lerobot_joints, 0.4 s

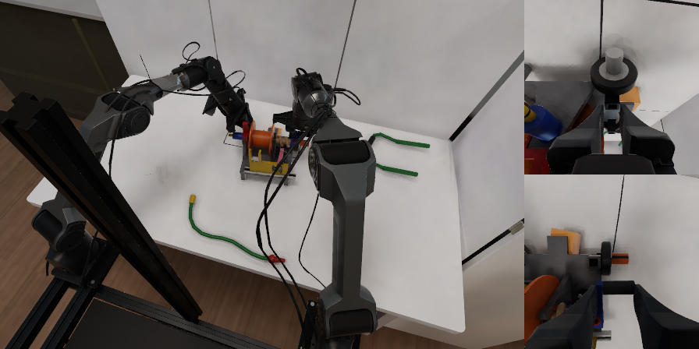R joints 24 127 -107 -8 59 18, 475 -127 116, 26 0 -97, 15 -99 4, 42. L joints -19 140 -123 -28 65 -106, 484 39 87, 7 -50 -86, 99 13 1, 18. Camera -159 -195 799, 55 16 -82, 29 -96 0
{"right_j1.pos": 23.5, "right_j2.pos": 126.8, "right_j3.pos": -107.2, "right_j4.pos": -7.6, "right_j5.pos": 59.2, "right_j6.pos": 18.0, "right_grip.pos": 42, "left_j1.pos": -18.8, "left_j2.pos": 140.4, "left_j3.pos": -123.2, "left_j4.pos": -28.2, "left_j5.pos": 64.6, "left_j6.pos": -106.2, "left_grip.pos": 18}

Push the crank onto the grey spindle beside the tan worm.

{"right_j1.pos": 23.8, "right_j2.pos": 126.8, "right_j3.pos": -107.4, "right_j4.pos": -7.6, "right_j5.pos": 59.4, "right_j6.pos": 18.2, "right_grip.pos": 62, "left_j1.pos": -19.1, "left_j2.pos": 140.8, "left_j3.pos": -123.1, "left_j4.pos": -27.9, "left_j5.pos": 64.1, "left_j6.pos": -106.2, "left_grip.pos": 0}
